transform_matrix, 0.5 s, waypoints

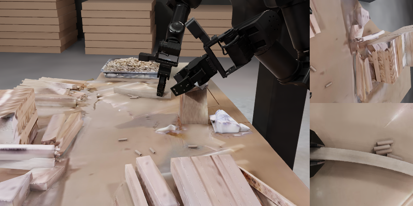R 306 -230 29, 18 -5 -98, -26 -97 0, 18. L 357 339 256, 79 -18 -58, -24 -97 -3, 107. Camera 509 1227 580, -11 -92 -38, -99 12 0
right matrix: 0.948 -0.262 0.179 0.306 -0.257 -0.965 -0.047 -0.230 0.185 -0.002 -0.983 0.029; gripper: 0.018
left matrix: 0.560 -0.242 0.793 0.357 -0.163 -0.970 -0.181 0.339 0.813 -0.028 -0.582 0.256; gripper: 0.107

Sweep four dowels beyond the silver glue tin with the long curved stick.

right matrix: 0.980 0.074 0.186 0.334 0.074 -0.997 0.010 -0.168 0.186 0.004 -0.982 0.029; gripper: 0.000
